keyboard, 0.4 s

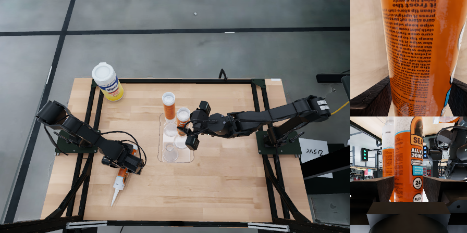R 17 753 295, -85 40 33, -36 -1 -93, 47. L -253 1009 161, -4 99 -13, 96 0 -27, 46. Camera 1029, -1 92 39, 100 1 0

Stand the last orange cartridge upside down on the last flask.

R> d1 w1 z22 L> d7 r39 w3 i2 e2 l4 x45
